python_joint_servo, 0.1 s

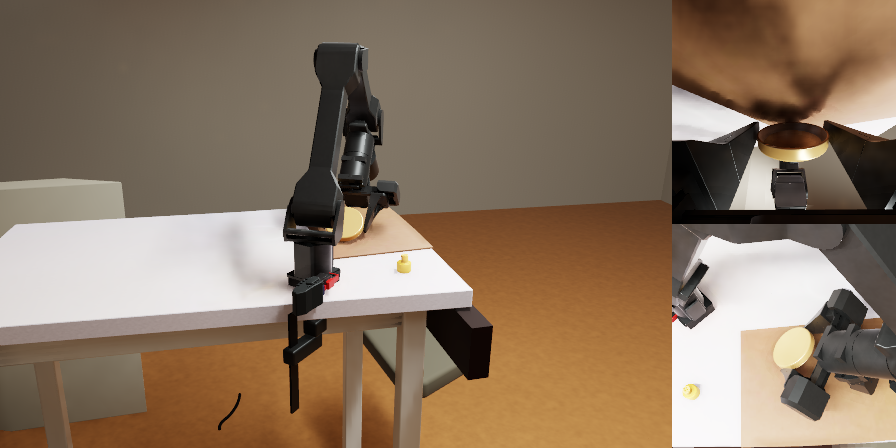R joints 20 125 79 -87 0 0, 206 76 27, -64 -23 -73, 34 -94 0, 74. Camera -785 -574 447, 78 53 -33, 56 -83 0
arm.servo_j([0.352, 2.180, 1.378, -1.520, -0.002, 0.005])
arm.gripper.move(0.074)

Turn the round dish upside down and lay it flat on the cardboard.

arm.servo_j([0.351, 2.194, 1.390, -1.512, -0.002, 0.003])
arm.gripper.move(0.072)
